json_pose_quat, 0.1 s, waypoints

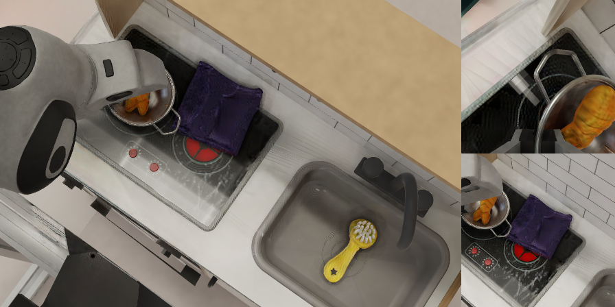R 337 153 102, 22 -11 -97, 72 -66 24, 5. Camera 198 -151 1107, 17 12 -98, 57 -82 0
{"arm": {"position": [0.337, 0.153, 0.102], "rotation": [0.096, 0.906, 0.403, 0.081], "gripper": 0.005}}

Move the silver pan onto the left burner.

{"arm": {"position": [0.338, 0.156, 0.092], "rotation": [0.097, 0.905, 0.405, 0.082], "gripper": 0.000}}
